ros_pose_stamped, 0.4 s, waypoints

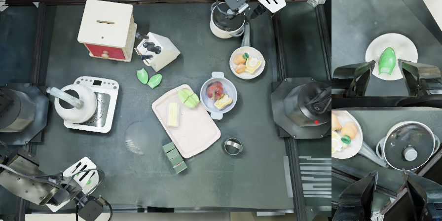R 278 -271 140, 2 1 -100, 85 52 2, 37. L -205 243 24, 0 1 -100, -73 68 1, 40. Camera -141 -11 708, 20 -1 -98, -2 -100 1
right_pose: {position: {x: 0.2780, y: -0.2713, z: 0.1405}, orientation: {x: 0.489, y: 0.872, z: 0.010, w: 0.008}}
right_gripper: {position: 0.0365}
left_pose: {position: {x: -0.2049, y: 0.2425, z: 0.0237}, orientation: {x: -0.401, y: 0.916, z: 0.005, w: 0.002}}
left_gripper: {position: 0.0396}

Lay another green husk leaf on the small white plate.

right_pose: {position: {x: 0.2780, y: -0.2712, z: 0.1405}, orientation: {x: 0.489, y: 0.872, z: 0.010, w: 0.008}}
right_gripper: {position: 0.0376}
left_pose: {position: {x: -0.2050, y: 0.2434, z: 0.0378}, orientation: {x: -0.392, y: 0.920, z: 0.004, w: 0.013}}
left_gripper: {position: 0.0411}
